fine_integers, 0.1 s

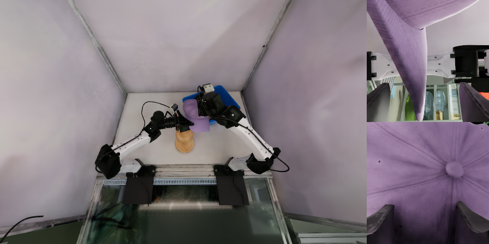R 283 -106 372, 81 26 -53, 31 -95 0, 37. L 198 -41 319, 18 -98 -2, -9 -4 100, 52. Camera -171 -6 976, 51 1 -86, -1 -100 -2
28259,-10553,37177,-25859,-4055,-14369,3738,19806,-4060,31862,15984,691,2172,5245

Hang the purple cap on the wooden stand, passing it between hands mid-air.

28251,-10538,37173,-25859,-4055,-14369,0,20278,-5092,32211,15806,632,2405,5168
